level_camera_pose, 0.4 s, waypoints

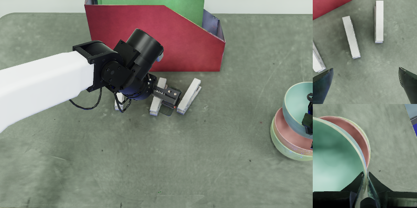R 321 521 342, 6 99 11, -50 12 -86, 3. L -14 536 450, 27 84 46, 86 0 -50, 87. Camera 691, 0 78 62, 100 0 0
R580630335506599511450512414003 L497634362527584546586500450087

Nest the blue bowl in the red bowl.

R580630335506599511450512414000 L497633362527584546586500450088
